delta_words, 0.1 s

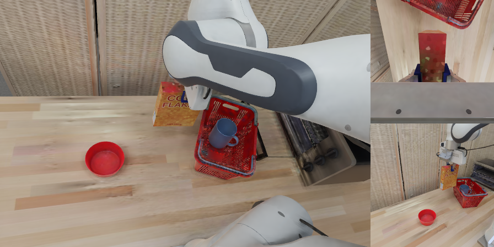R 114 488 431, 0 100 0, 20 0 -98, 29. Camera 806, 20 81 55, 97 -24 0

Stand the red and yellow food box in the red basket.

R right 33 up 1 near 8 cw 4 close 3
